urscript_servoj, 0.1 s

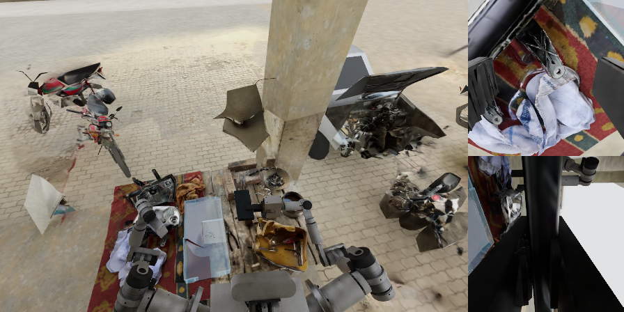R joints 128 -90 -77 -89 87 78 -145, 375 -26 304, 5 100 -6, 2 6 100, 9. L joints 46 74 -94 -113 -51 147 -9, 345 450 159, 0 0 -100, -67 -74 0, 72. Camera -122 73 1206, 70 -4 -72, -7 -100 -1
servoj([2.2309, -1.5768, -1.3391, -1.5450, 1.5249, 1.3530, -2.5311]) # right
rq_move(223) # right
servoj([0.7972, 1.2899, -1.6392, -1.9709, -0.8839, 2.5597, -0.1612]) # left
rq_move(0) # left

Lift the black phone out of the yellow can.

servoj([2.2367, -1.5830, -1.3377, -1.5313, 1.5332, 1.3520, -2.5490]) # right
rq_move(255) # right
